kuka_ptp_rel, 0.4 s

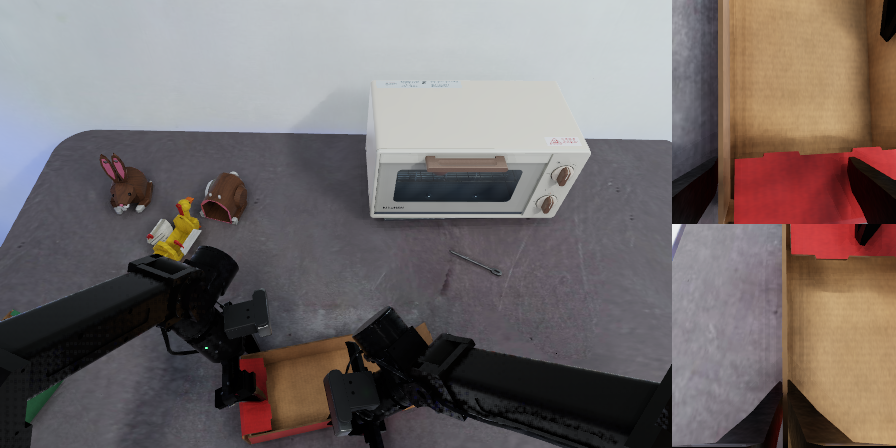R joints 43 95 48 -19 -27 -53, 196 -9 30, -8 59 -80, 98 19 4, 2. L joints -23 102 64 -48 29 54, 262 107 40, -16 -45 -88, -95 -17 25, 77. Camera 3 -5 739, 62 -1 -79, -1 -100 1

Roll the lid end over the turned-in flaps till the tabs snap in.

R: PTP_REL {A1 -0.04, A2 -0.03, A3 0.12, A4 -0.15, A5 -0.02, A6 -0.04}
R: GRIP(0.0)
L: PTP_REL {A1 -6.72, A2 2.35, A3 5.82, A4 -5.78, A5 -14.03, A6 -4.96}
L: GRIP(69.6)
